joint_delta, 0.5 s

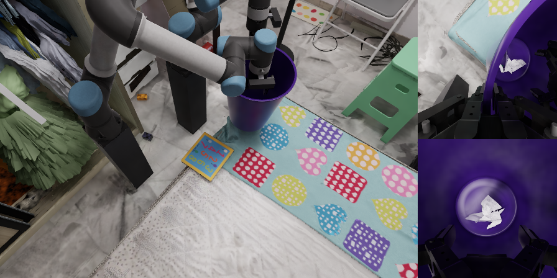R joints -142 -63 95 -122 -90 83, 407 244 676, 0 0 -100, -71 -71 0, 85. L joints -184 -117 134 -113 -95 -50, 314 338 781, 10 -10 -99, 70 -70 14, 8. Camera 722 -390 1578, -31 35 -89, 75 66 -1

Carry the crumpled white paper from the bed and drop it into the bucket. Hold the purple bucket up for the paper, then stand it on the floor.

R499418351730500500501 L500500500500500500492
